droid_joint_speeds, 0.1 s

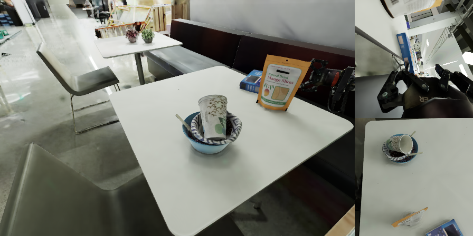R joints -73 68 17 -79 72 97 -41, 541 -425 78, 82 57 -2, 15 -19 97, 85. Camera 121 441 422, 71 -37 -60, -48 -88 -4

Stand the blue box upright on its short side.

[0.08, 0.10, -0.01, 0.19, -0.03, 0.04, -0.03, 0.04]
